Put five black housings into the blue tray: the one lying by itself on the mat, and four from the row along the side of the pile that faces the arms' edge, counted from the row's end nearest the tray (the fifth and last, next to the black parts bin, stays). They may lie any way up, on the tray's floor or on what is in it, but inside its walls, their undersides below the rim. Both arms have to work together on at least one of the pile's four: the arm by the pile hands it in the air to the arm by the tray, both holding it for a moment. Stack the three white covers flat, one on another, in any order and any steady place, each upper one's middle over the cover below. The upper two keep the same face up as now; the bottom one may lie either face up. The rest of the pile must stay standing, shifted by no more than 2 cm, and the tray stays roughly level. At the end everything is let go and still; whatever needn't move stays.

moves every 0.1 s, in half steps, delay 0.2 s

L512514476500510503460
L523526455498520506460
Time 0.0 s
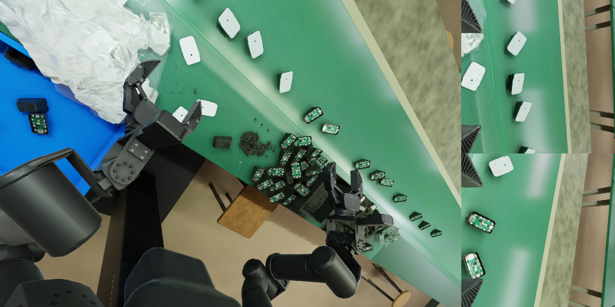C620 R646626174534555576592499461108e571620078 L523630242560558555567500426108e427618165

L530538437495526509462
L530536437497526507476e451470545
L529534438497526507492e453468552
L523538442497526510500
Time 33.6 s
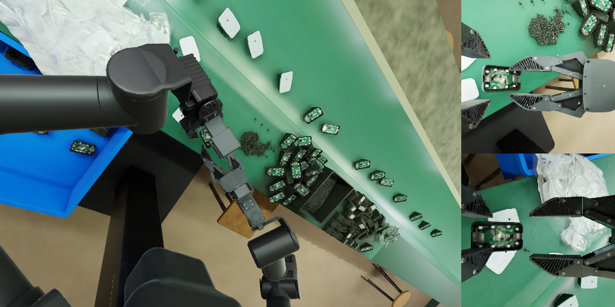C620 R543658192469568567591500542041e584611071 L537650204526579445410499457056e436590228

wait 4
L505510494501502498500
L508520486
L509524482
L507526482
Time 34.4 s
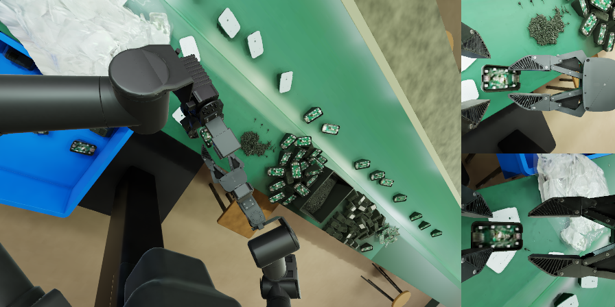C620 R543658192469568567591500542041e584611071 L538651203526579445409500458056e437590228

L506520487
L504516488
L502508494500500497460
L500504497498500499460
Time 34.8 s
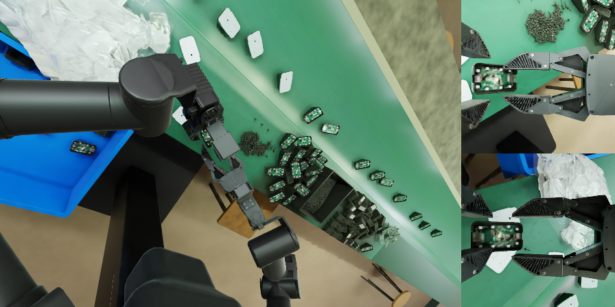C620 R543658192469568567591500542041e584611071 L540655200526579445409500458056e438592227

L499502502500500500460
L499500502500498500460
L499502502500498500460
L499502502500500500460
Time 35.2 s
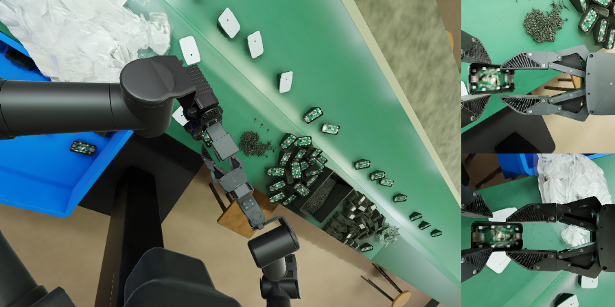C620 R543658192469568567591500543041e584611071 L540655199526579444409501458041e438593226

R500500500500500500523
R499500502500500500523
R499498502500500500521
R500498500500500500509
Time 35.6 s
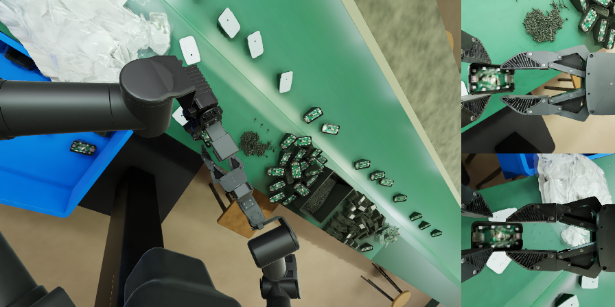C620 R543658192469568567590500543054e584611071 L540656199526579444409501458041e438593226

R508488483 L484500513500496500490
R515474468 L469500526500492500490
R525474453500510500500 L446504516500488500490
R530480447500518500500 L434506496498486499490
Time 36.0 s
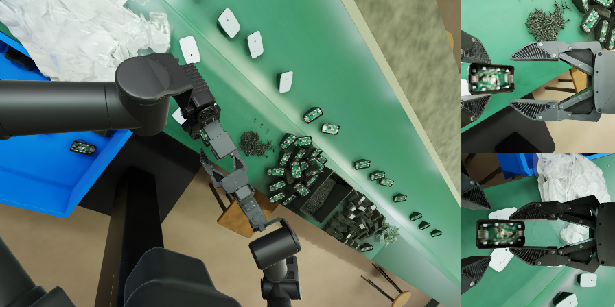C620 R545655190469567567591499542062e584610068 L537656202528579445410500456041e434590226

R520490452499518502500 L439508487497490500490
R522494456499518502494 L441508478499492502490
R525496453499518502494 L440508470498490499490
R528500448499520502495 L431510465497488500490
